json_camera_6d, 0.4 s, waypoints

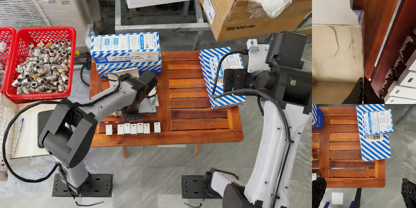R 241 -63 651, -2 -13 99, 100 0 2, 94. L -108 39 904, -20 33 92, 20 94 -29, 3. Camera 900, 1 -35 -94
{"right": {"position": [0.241, -0.063, 0.651], "rotation": [-0.001, -0.992, -0.129, 1.000, -0.004, 0.021], "gripper": 0.094}, "left": {"position": [-0.108, 0.039, 0.904], "rotation": [0.959, -0.128, 0.251, 0.201, 0.935, -0.292], "gripper": 0.003}}

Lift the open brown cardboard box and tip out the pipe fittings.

{"right": {"position": [0.241, -0.063, 0.650], "rotation": [0.000, -0.992, -0.129, 1.000, -0.003, 0.021], "gripper": 0.094}, "left": {"position": [-0.107, 0.039, 0.902], "rotation": [0.961, -0.130, 0.246, 0.202, 0.934, -0.296], "gripper": 0.018}}
